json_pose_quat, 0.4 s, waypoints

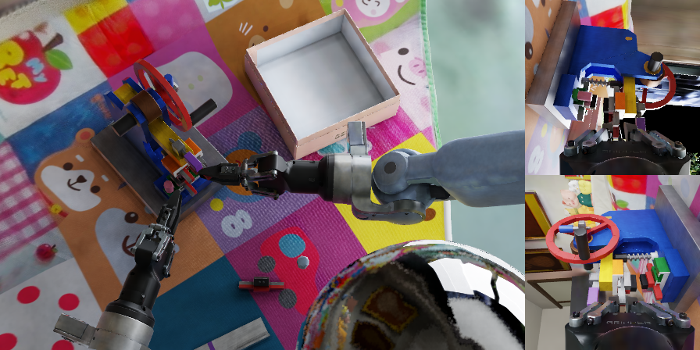R 450 3 123, 46 89 -6, -8 -2 -100, 10. L 429 58 124, 75 -66 -4, 8 4 100, 17. Camera 33 93 1113, 35 -15 -92, -40 -92 0
{"right": {"position": [0.450, 0.003, 0.123], "rotation": [0.671, -0.702, 0.193, -0.141], "gripper": 0.010}, "left": {"position": [0.429, 0.058, 0.124], "rotation": [0.644, 0.642, 0.325, 0.261], "gripper": 0.017}}

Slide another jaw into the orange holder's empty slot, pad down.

{"right": {"position": [0.461, 0.007, 0.123], "rotation": [0.672, -0.701, 0.193, -0.142], "gripper": 0.000}, "left": {"rotation": [0.644, 0.642, 0.326, 0.261], "gripper": 0.016}}
